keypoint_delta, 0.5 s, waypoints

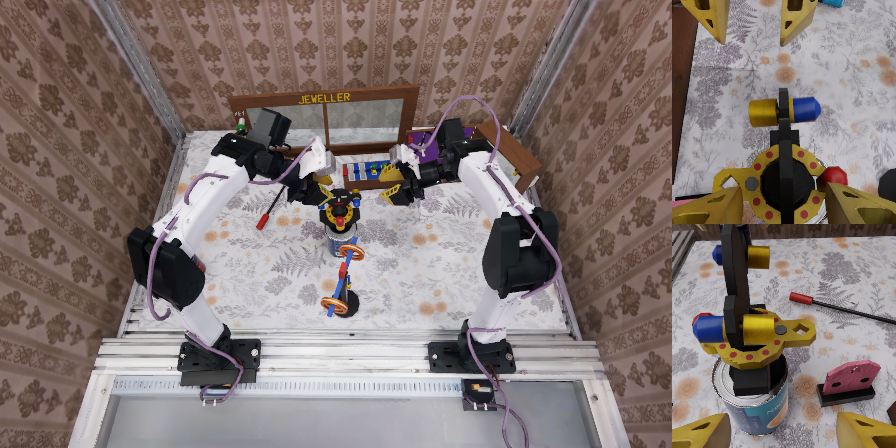R 87 715 519, -91 42 1, 2 0 100, 45. L -46 678 490, 77 64 3, 5 -1 -100, 35. Camera 947, -3 86 50, 100 4 0

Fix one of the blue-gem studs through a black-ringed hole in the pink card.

R500500500500501495500500504 L517515501501499504501499495
